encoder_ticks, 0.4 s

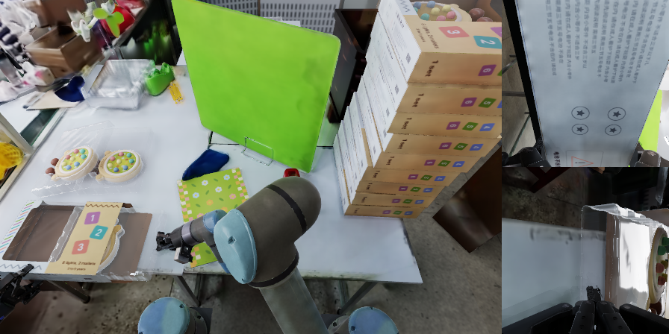R joints 133 -51 120 -197 -56 55, 267 381 34, -1 77 -64, 0 64 77, 0. L joints 174 -34 77 -45 -157 269, 164 770 41, 88 -48 0, 0 0 100, 77. Camera -131 14 997, 62 5 -78, 5 -100 -2
3557,1467,3410,-197,1416,2676,0,4033,1665,2925,1537,266,5113,77

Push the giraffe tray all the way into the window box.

3580,1486,3368,-186,1402,2697,0,4033,1665,2925,1537,266,5113,37
